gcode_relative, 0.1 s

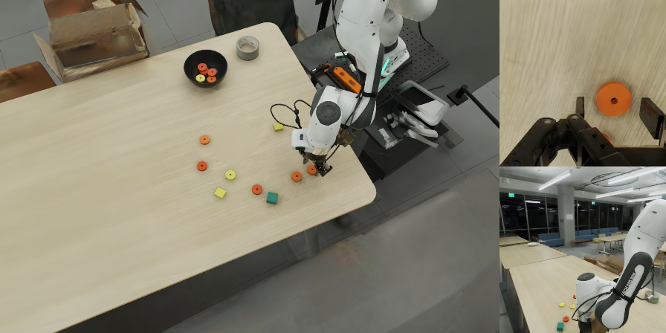R 481 254 23, -1 -1 -100, -12 99 -1, 54. Camera 1014 682 1303, -25 -38 -89, -85 53 0

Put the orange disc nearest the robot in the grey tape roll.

G91 G1 X0.1 Y0.0 Z-1.2 A0.0 B0.0 C0.0 S54.0
